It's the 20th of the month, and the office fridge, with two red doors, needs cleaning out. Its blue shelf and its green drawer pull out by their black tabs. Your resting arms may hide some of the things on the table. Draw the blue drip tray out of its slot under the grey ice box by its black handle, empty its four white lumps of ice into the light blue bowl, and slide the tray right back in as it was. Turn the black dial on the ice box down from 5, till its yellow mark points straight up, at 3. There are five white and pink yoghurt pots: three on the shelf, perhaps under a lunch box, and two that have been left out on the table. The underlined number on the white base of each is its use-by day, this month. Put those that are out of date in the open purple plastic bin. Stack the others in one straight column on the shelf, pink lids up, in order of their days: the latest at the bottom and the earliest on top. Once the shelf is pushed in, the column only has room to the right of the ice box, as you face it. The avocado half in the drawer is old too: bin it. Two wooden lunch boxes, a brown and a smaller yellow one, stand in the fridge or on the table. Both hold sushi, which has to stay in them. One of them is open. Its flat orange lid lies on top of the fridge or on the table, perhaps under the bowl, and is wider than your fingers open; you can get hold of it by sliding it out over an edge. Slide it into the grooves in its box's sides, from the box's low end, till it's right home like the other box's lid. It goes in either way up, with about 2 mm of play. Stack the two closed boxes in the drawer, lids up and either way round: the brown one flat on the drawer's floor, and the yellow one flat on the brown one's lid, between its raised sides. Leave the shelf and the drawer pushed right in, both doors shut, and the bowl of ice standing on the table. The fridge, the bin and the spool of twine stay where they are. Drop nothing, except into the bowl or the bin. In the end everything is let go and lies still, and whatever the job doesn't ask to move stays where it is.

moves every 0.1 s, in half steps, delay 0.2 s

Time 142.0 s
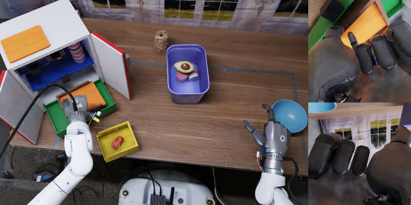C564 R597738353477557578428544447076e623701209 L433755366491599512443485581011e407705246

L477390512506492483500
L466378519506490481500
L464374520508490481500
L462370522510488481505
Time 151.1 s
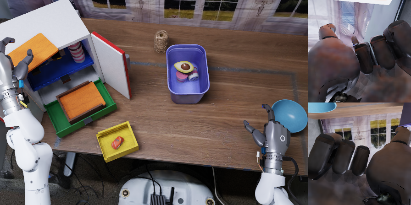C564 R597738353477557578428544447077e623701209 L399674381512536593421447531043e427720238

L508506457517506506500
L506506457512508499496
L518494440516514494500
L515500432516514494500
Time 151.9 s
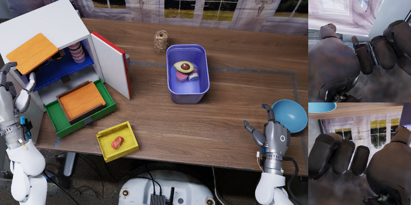C564 R597738353477557578428544447077e623701209 L406672358531509595423444531041e434718218

L518498438499520474500
L516500438495520472500
L515502446491520473500
L513502452491520473500
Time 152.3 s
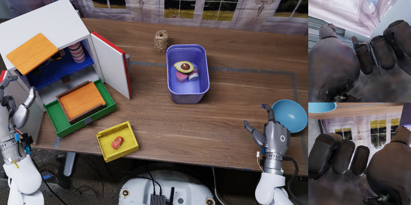C564 R597738353477557578428544447077e623701209 L409672346545503589419459542041e436713207

L512502457491518471500
L508502463489516471500
L509504469487516471500
L507504473487514471500
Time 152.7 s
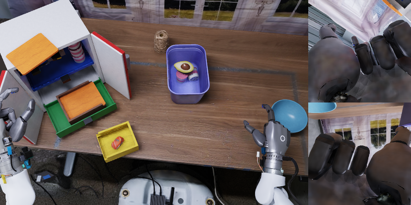C564 R597738353477557578428544447077e623701209 L411672338557496582419481556041e438706196

L506506475487514469500
L504506481485512469500
L500508484485512471500e489454465
L501506488485510469500
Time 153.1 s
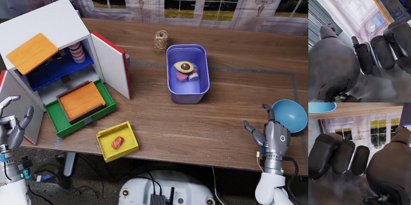C564 R597738353477557578428544447077e623701209 L412674333563489577424506564041e437699189

L501510492483510470500
L502508496483510472500
L498508500483508472500
L496508504483506470500
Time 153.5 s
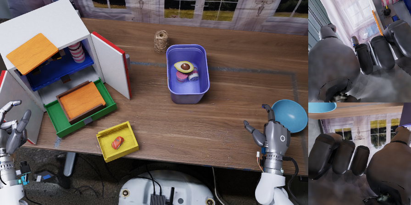C564 R597738353477557578428544447077e623701209 L411676331565482573433531567041e435691184

L495508507483504470500
L493508511481504472495
L493510515481504472495
L492510519481502472500
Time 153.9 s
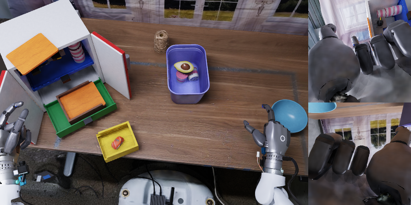C564 R597738353477557578428544447077e623701209 L410678333563475574446555564038e430684183

L488510521481500472500
L486510523479500472500
L482512526479498472500
L481514532479496474500
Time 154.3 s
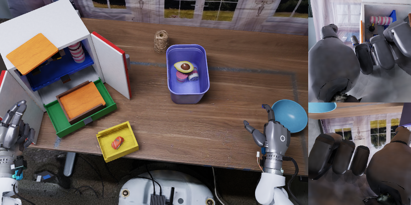C564 R597738353477557578428544447077e623701209 L408681337557471577463574555036e421680185

L479514534479496474500
L478514538479496474500
L474514543477494474500
L474514547478492476500
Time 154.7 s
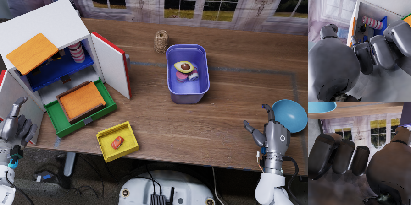C564 R597738353477557578428544447077e623701209 L404684344548472583479588542036e411675193

L473514549478490476500
L473514549480490476500
L474510543482492482500
L477508534485492487500
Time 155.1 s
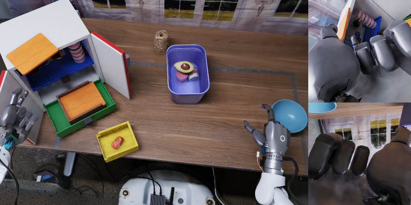C564 R597738353477557578428544447077e623701209 L400688354538478590496597525036e400671204

L481506528489494489500
L486504523491494491500
L488504519493494493500e484468524
L492502517495496494500e486462519
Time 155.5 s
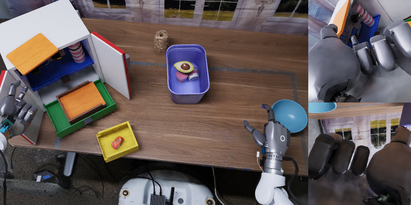C564 R597738353477557578428544447077e623701209 L397691360532484593504599515036e395667213

L491508513494498497500
L491506513494498497500
L493504513496496496500
L493504513496496496500e491470515
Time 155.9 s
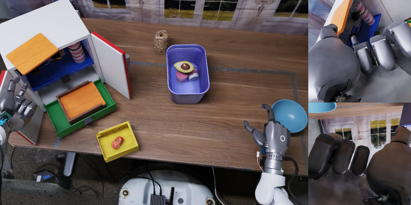C564 R597738353477557578428544447077e623701209 L396691363530486594508599512036e393662217

L497504506e493472509
L496502500
hold
hold
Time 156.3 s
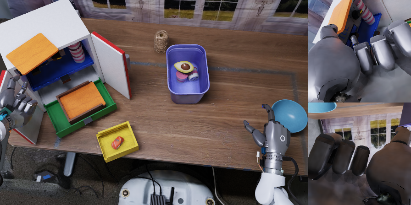C564 R597738353477557578428544447077e623701209 L396692364528488595510599510036e391659220

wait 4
L497498530492500501500
L494498559484500504500
L494492559486500505500
L491494535494500503500
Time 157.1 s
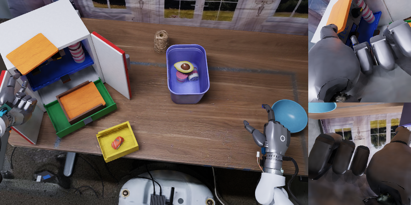C564 R597738353477557578428544447077e623701209 L395692370528493596509600504036e390657225

L496498522e496476522
L499498512500500500466e499474510
L500500502500500502466
L506484495508500499500
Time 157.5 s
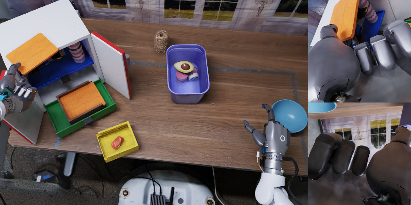C564 R597738353477557578428544447077e623701209 L394691376528496596508600502006e389654232

L515470492514502497500
L523474488514504497500
L525484488510506497500
L523492490506506497499e502490484
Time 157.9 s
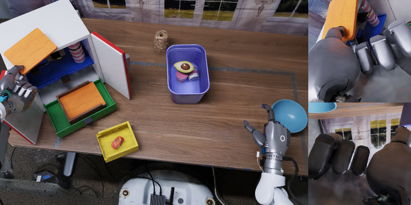C564 R597738353477557578428544447077e623701209 L396687374529489595509599509004e389653230

L519492492506504499499e501488488
L515494492
L513496493504502500499
L515494492504504498499
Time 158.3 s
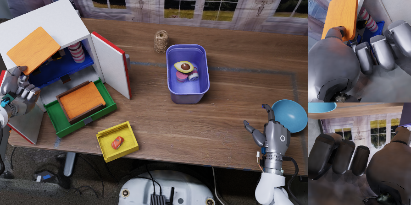C564 R597738353477557578428544447077e623701209 L400686372531485594511599512004e389652226

L513494493504504498499
L512496497
L506498499
L504498500
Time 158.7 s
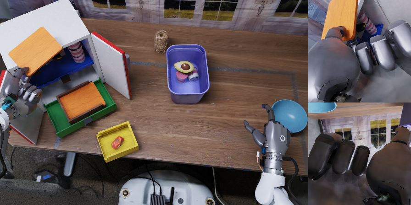C564 R597738353477557578428544447077e623701209 L402685371532483593512598514004e390652225

hold
hold
hold
hold
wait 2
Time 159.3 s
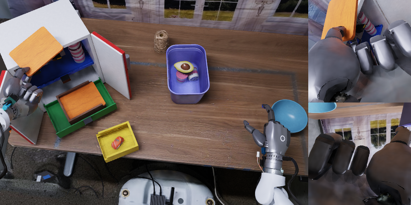C564 R597738353477557578428544447077e623701210 L402685371533482593512598514004e390653223

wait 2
R472506499496496504491 L503510474498504504499
R441514498493492509491 L509520449499508508499
R426516499491490513500 L510526439497510508499
R448510501495492509500 L510520457496508504499
R448508499495492509492 L506526461496506502499
R436512498493492511492 L506534455496508502499
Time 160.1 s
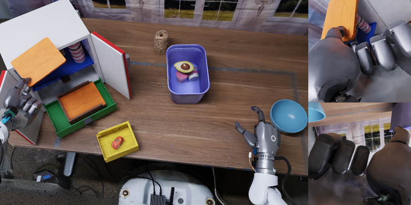C564 R587741353469560574428536441069e622703210 L404689361539485591508599512004e392653215

R423514497491490513500 L505544447494508503499
R448508499495492509500 L503530466
R448508501495492509491 L503534468496502500499
R436514500493490509491 L502544464494504501499
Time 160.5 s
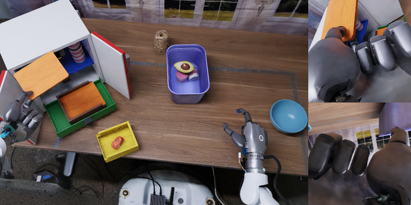C564 R575744352461561569430529435061e620706212 L404695353543488589507599510004e394653209

R426514499493490511500 L500556456492504499499
R448508499495492509500 L499538470e510514481
R448508499495492509492 L497542470494502499499e510516483
R436510500493490511492 L497548468
